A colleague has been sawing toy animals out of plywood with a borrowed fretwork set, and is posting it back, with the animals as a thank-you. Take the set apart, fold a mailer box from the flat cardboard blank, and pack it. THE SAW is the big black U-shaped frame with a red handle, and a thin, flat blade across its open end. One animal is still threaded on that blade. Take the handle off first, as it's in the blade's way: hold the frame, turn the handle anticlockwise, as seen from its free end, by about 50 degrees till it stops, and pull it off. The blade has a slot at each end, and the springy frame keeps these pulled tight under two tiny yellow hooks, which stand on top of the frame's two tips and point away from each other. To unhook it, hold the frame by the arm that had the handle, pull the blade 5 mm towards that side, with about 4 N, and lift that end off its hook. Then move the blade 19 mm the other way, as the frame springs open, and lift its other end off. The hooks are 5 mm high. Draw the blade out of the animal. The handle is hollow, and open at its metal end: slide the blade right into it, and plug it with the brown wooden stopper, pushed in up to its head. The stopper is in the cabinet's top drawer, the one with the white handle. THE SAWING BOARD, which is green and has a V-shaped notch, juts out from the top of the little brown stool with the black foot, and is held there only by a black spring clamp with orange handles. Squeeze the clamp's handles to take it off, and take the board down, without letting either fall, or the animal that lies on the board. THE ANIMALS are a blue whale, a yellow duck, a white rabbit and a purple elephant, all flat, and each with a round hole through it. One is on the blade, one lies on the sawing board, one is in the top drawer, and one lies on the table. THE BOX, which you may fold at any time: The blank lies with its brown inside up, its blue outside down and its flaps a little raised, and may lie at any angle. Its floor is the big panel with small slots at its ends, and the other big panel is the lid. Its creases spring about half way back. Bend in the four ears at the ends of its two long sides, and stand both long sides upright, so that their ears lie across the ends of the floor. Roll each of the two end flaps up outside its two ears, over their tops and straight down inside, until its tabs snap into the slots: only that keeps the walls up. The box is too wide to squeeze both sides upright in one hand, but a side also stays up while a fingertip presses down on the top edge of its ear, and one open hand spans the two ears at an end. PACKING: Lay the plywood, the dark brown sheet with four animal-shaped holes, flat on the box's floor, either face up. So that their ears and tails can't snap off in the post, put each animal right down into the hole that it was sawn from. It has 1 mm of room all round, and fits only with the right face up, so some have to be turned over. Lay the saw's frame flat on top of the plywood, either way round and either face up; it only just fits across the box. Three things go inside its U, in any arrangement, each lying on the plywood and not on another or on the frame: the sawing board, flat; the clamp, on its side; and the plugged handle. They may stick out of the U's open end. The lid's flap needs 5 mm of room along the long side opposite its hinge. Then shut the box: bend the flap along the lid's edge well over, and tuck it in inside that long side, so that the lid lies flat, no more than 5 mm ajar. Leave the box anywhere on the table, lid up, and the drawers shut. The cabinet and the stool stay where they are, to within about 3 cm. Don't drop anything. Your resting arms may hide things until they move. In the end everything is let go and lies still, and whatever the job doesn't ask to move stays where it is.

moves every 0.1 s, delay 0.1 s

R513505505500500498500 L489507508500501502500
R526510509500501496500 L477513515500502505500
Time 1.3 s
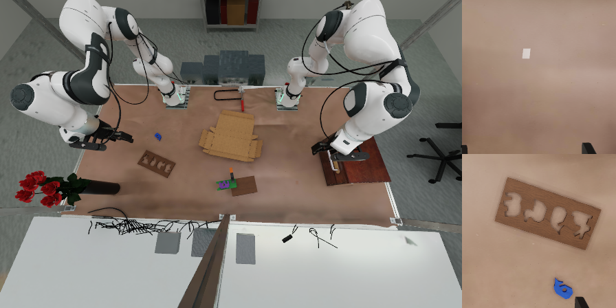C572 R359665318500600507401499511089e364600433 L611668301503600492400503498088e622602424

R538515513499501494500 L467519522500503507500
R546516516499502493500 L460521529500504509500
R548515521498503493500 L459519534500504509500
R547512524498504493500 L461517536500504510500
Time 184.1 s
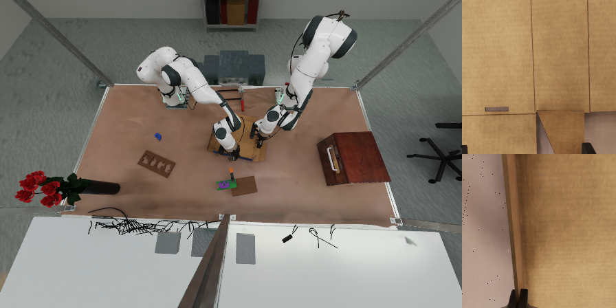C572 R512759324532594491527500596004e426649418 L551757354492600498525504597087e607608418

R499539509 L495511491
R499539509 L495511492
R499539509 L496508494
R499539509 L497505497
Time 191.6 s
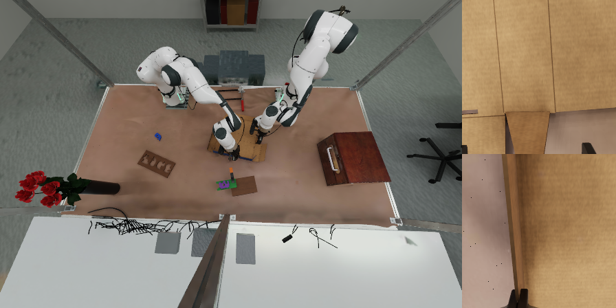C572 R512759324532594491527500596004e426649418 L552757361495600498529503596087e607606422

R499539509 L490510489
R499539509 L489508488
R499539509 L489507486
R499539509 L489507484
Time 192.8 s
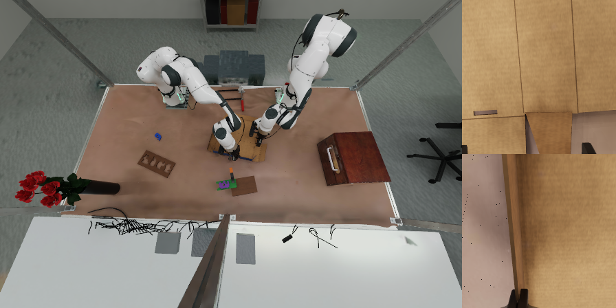C572 R512759324532594491527500596004e426649418 L551757356494600497529505596087e606608419

R499539509 L492509491
R499539509 L493509492
R499539509 L495507495
R499539509 L497504497
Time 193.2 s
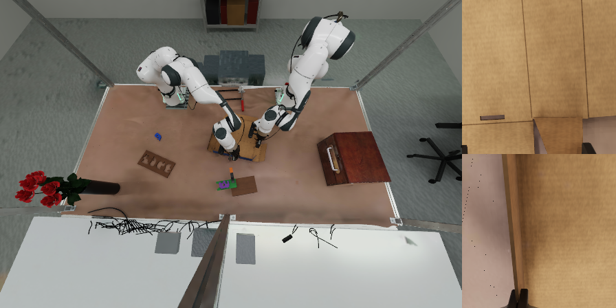C572 R512759324532594491527500596004e426649418 L549759355494600497529505595088e605609417

R499539509 L497500497
R499539509 L497498496
R499539509 L498498496
R499539509 L498498496
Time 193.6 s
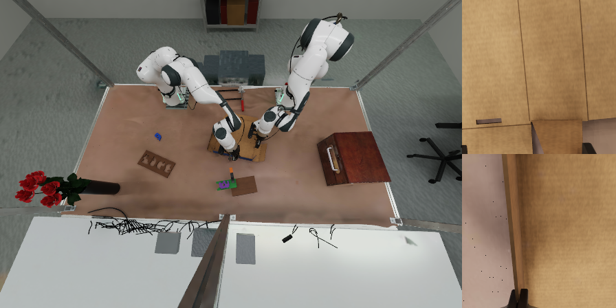C572 R512759324532594491527500596004e426649418 L549760355494600498531504595088e605610416

R499539509 L498498496
R499539509 L497496496
R499539509 L497495495
R499539509 L496494495
R499539509 L496492494
R499539509 L495492493
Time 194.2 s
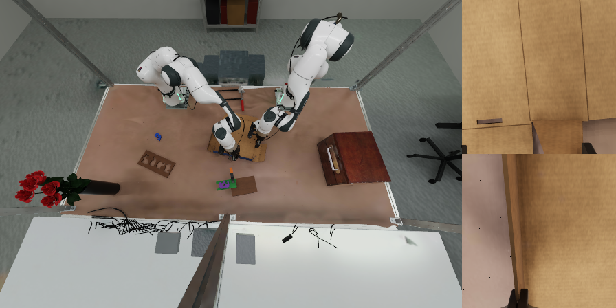C572 R512759324532594491527500596004e426649418 L549760355495600498531504595088e605610416

R499539509 L495491493
R499539509 L495491492498500502500
R499539509 L494491492498499502500
R499539509 L495492493498499502500
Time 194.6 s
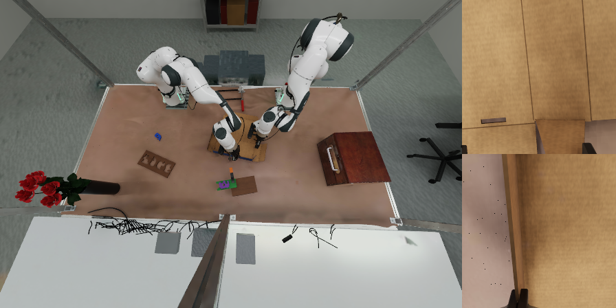C572 R512759324532594491527500596004e426649418 L549759354495600498531503595088e605610416

R499539509 L495492493498499502500
R499539509 L495493493498499502500
R499539509 L495493494498499502500
R499539509 L495493494498499502500
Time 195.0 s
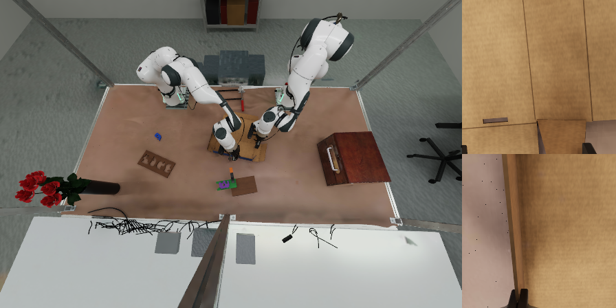C572 R512759324532594491527500596004e426649418 L549759354495600498531504595088e605610416

R499539509 L495493494498499502500
R499539509 L495493494498499502500
R499539509 L495493494498499502500
R499539509 L495493494
R499539509 L495493494
R499539509 L495494494
R499539509 L495494495
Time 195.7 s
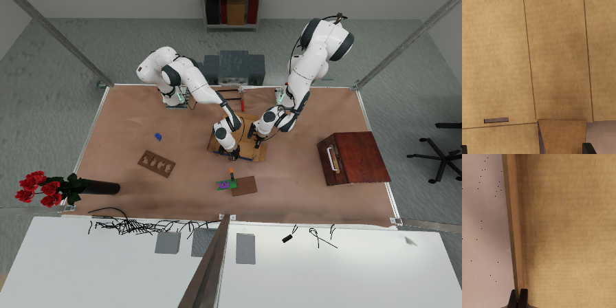C572 R512759324532594491527500596004e426649418 L549759354495600498531504595088e605610416

R499539509 L496494495
R499539509 L496494495
R499539509 L495493493498499502500
R499539509 L495492490497499502500
R499539509 L494491488497499503500
R499539509 L494490487496499503500
R499539509 L494491486496499503500
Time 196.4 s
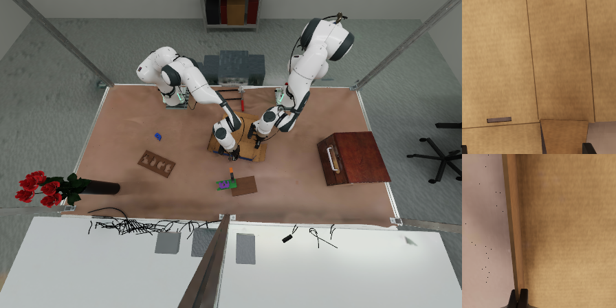C572 R512759324532594491527500596004e426649418 L548758353495600497531504595088e605610416

R499539509 L495492486496499503500
R499539509 L495493486496499502500
R499539509 L496495487496498502500
R499539509 L496496488497498502500
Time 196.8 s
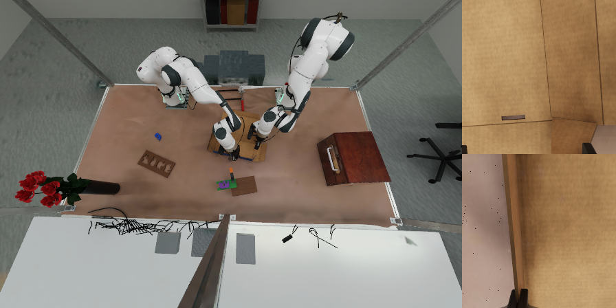C572 R512759324532594491527500596004e426649418 L547756350494600495531507595088e605609417

R499539509 L497498490497497502500
R499539509 L498500493498498502500
R499539509 L499501496498498501500
R499539509 L500502498
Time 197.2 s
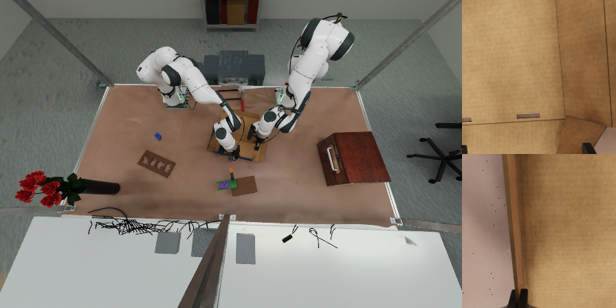C572 R512759324532594491527500596004e426649418 L546755347493599493531509595088e605609417

R499539509 L500502499
R499539509 L501503500
R499539509 L501503500500497501500
R499539509 L501503501
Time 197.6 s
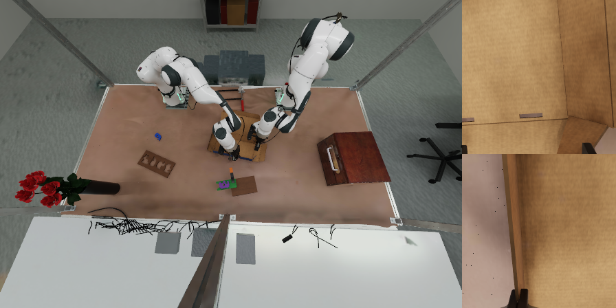C572 R512759324532594491527500596004e426649418 L546755346493599492531510595088e605610417

R499539509 L501503501
R499539509 L500503502
R499539509 L500503502
R499539509 L500503502
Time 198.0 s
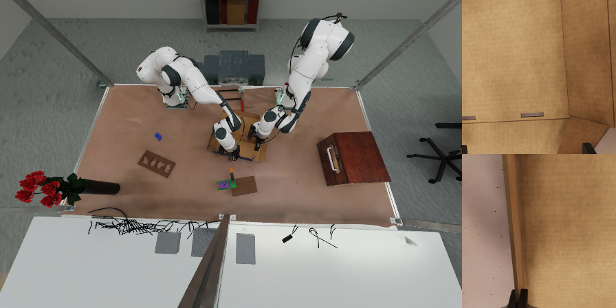C572 R512759324532594491527500596004e426649418 L546755346492599492530510595088e605610416

R499539509 L500503502
R499539509 L500503500
R499539509 L500503498
R499539509 L499503496
R499539509 L499503494500498501500
R499539509 L499504492
R499539509 L499504492500497500500
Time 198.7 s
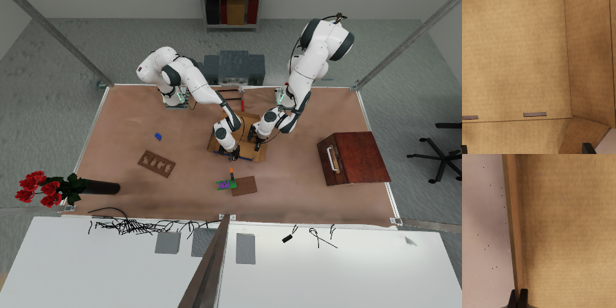C572 R512759324532594491527500596004e426649418 L546755345492599491529511595088e605610416

R499539509 L499505492501497500500
R499539509 L499506493501497500500
R499539509 L499506494501497500500
R499539509 L499507496501497500500
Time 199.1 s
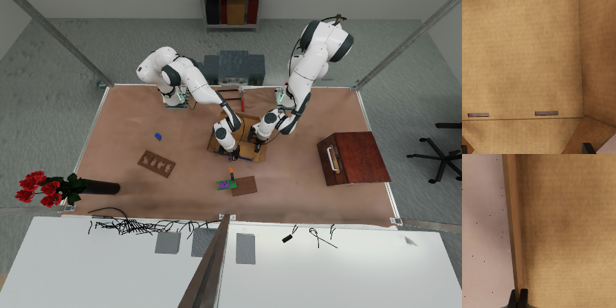C572 R512759324532594491527500596004e426649418 L546755342492599490527512596088e604611415

R499539509 L499507497502497499500
R499539509 L499508497502497499500
R499539509 L499507500502497499500
R499539509 L499506502
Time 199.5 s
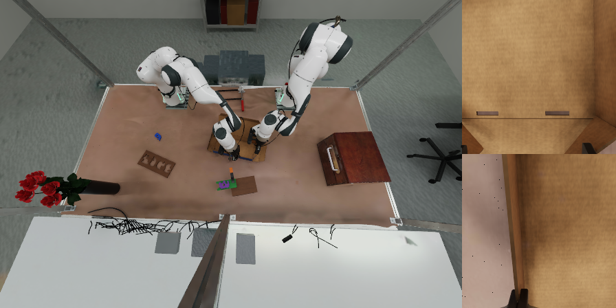C572 R512759324532594491527500596004e426649418 L546755340491599490525512596088e604612414

R499539509 L500506505
R499539509 L500505507
R499539509 L500505507
R499539509 L500504508
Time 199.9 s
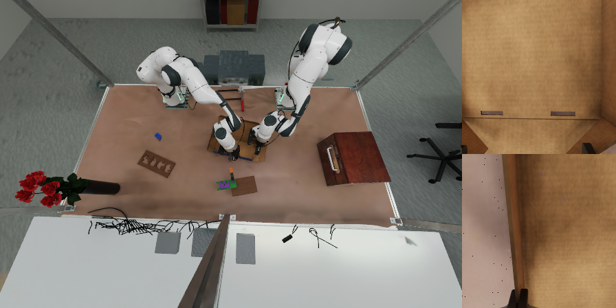C572 R512759324532594491527500596004e426649418 L545756339491599490524512596088e604612413

R499539509 L500504508
R499539509 L500504508
R499539509 L500504508
R499539509 L501504507
R499539509 L501504507
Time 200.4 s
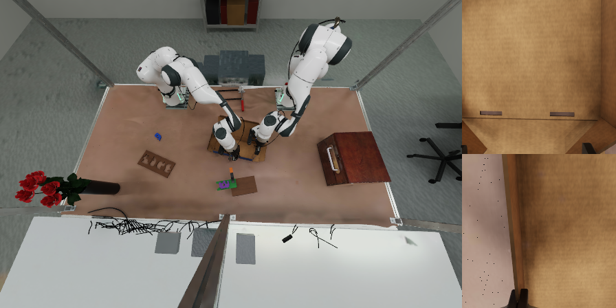C572 R512759324532594491527500596004e426649418 L545756339492599490524512596088e603612413

R499539509 L501504506
R499539509 L501504506
R499539509 L501505505
R499539509 L500506505504500499500
R499539509 L500507504505500499500
R499539509 L500508503505500499500
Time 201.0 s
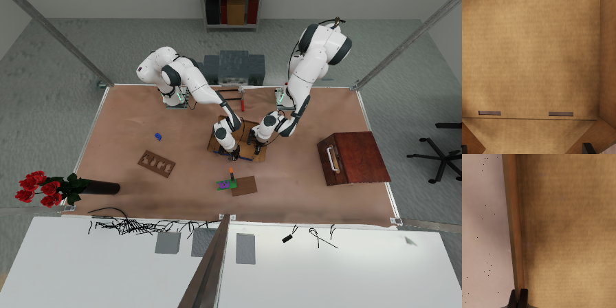C572 R512759324532594491527500596004e426649418 L546756339493599491523511597088e603612413

R499539509 L499508503506500499500
R499539509 L499509503506500499500
R499539509 L499509504507501500500
R499539509 L498509505508501500500
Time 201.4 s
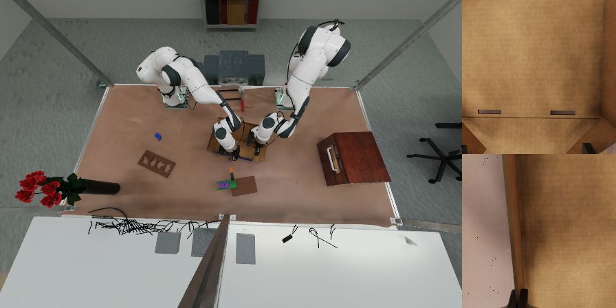C572 R512759324532594491527500596004e426649418 L546757338495600493523508597088e603614411

R499539509 L498509505509501500500
R499539509 L498509506510501501500
R499539509 L498508506508501502500
R499539509 L498507507507501502500
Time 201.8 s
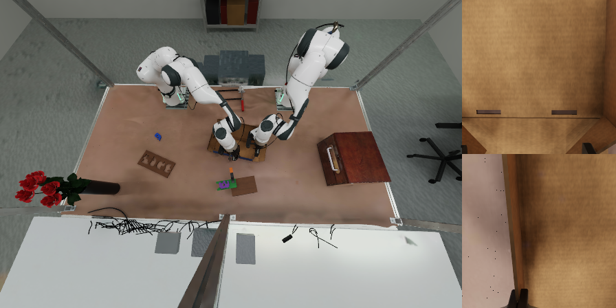C572 R512759324532594491527500596004e426649418 L546758337497600498523503597088e602615409

R499539509 L498506508505502503500
R499539509 L499505509505502503500
R499539509 L499505510505502503500
R499539509 L499505510505502503500
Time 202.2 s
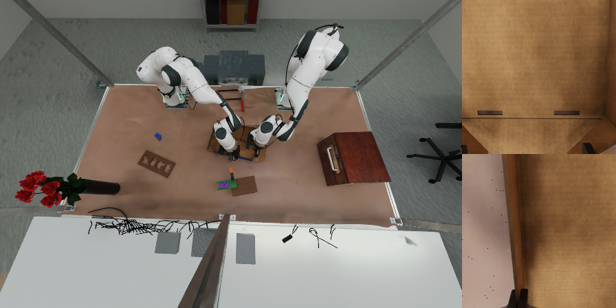C572 R512759324532594491527500596004e426649418 L546758337497600498523502597088e602616408

R499539509 L499505510505502503500
R499539509 L499505510505502503500
R499539509 L499505510505502503500
R499539509 L499505510505502503500
R499539509 L499505510505501502500
R499539509 L499506510506501502500
R499534508 L499506509506501502500
R499529507 L499507509506501502500
R499524506 L498507509506502502500
R499519505 L498507510506502502500
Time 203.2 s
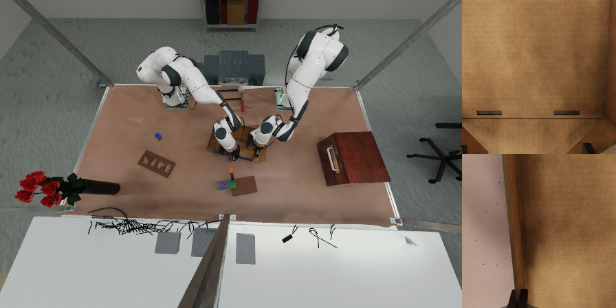C572 R512759324532594491527500596004e426649418 L546759337498600499522501597088e602616408

R499514504 L498507510506502503500
R499509503 L498506510506502503500
R499504502 L498506510506502503500
R499499501 L498506510506502503500
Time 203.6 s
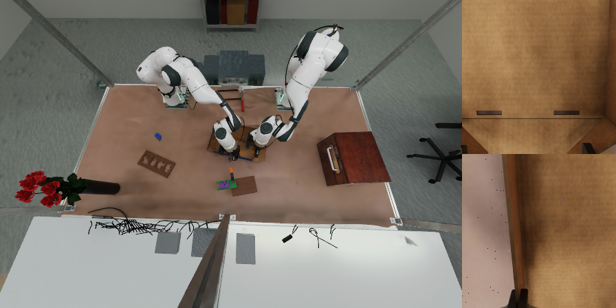C572 R512759324532594491527500596004e426649418 L546759337498600500522501597088e602617408

L498507510506502503500
L498507510505502503500
R499499501501500502527 L498506510505502503500
R499499501500500502527 L498506510505502503500
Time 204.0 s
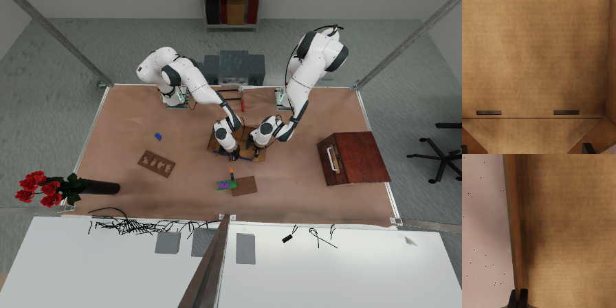C572 R512759324532594492526500596004e426650418 L546759337498600500523501597088e602617408

R499500501500500502527 L498506510505502503500
R499500500500501502514 L498506510505502503500
L498506510505502503500
L498506510505502503500
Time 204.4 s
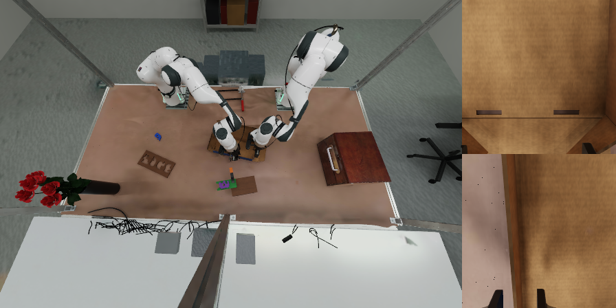C572 R512759325531595493526499597031e426650418 L546759337498600500523501597088e602617408

L498506510505502503500
L498506510505502503500
L498506510505502503500
L498506510505502503500
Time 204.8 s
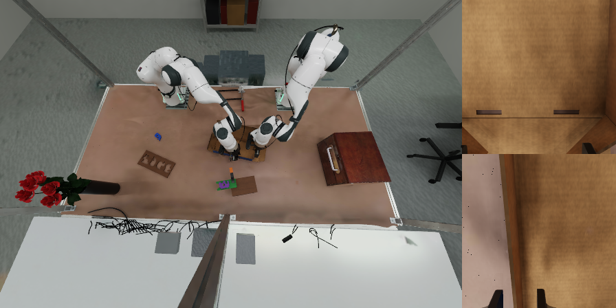C572 R512759325530595492527500596031e427650419 L546759337498600500523501597088e602617408

L498506510505502503500
L498506510505502503500
L498506510505502503500
L498506510505502503500
R500485499 L498506510505502503500
R500470499 L498506510505502503500
R498458501500499500500 L498506510505502503500
R496450507500498500500 L498506510505502503500
